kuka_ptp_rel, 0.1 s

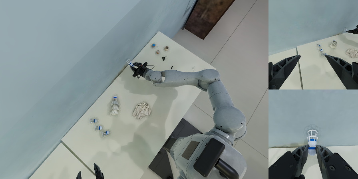R joints -44 -42 20 -85 79 3 -36, 627 -254 70, 90 -4 -43, -4 -100 0, 22. L joints 130 -42 -151 -119 -37 51 -50, 358 416 246, 75 -29 -59, -36 -93 1, 79. Camera 316 88 1045, 17 -20 -96, -76 -65 0

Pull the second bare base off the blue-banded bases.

R: PTP_REL {A1 -0.73, A2 1.02, A3 -0.04, A4 -1.90, A5 -1.80, A6 -2.60, A7 -1.04}
R: GRIP(6.8)
L: GRIP(78.8)
